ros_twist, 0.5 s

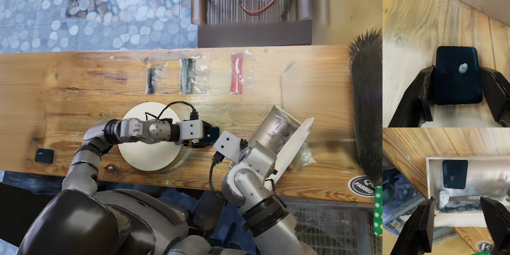R 226 -181 99, -2 -1 -100, 98 -21 -2, 52. L 253 -46 11, 30 -71 -63, -91 -41 3, 47. Camera 221 -146 708, 5 22 -97, 39 -90 -19

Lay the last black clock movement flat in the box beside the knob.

right_twist: {linear: {x: 0.001, y: 0.000, z: -0.001}, angular: {x: 0.00, y: 0.00, z: 0.00}}
right_gripper: {position: 0.051}
left_twist: {linear: {x: -0.002, y: 0.000, z: 0.003}, angular: {x: 0.00, y: 0.01, z: -0.01}}
left_gripper: {position: 0.070}
